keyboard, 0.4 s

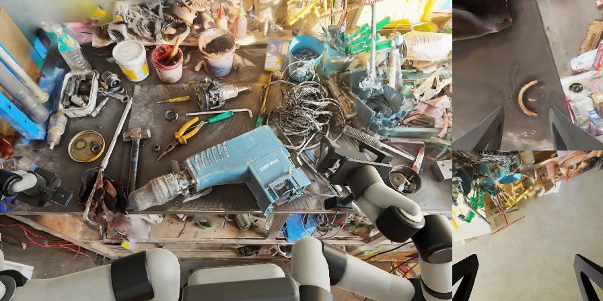R 237 572 304, -9 34 94, -96 -28 2, 89. L -541 884 300, 0 100 1, -35 1 -94, 42. Camera 906, -1 89 45, 100 2 0

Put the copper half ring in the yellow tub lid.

L> f10 x1
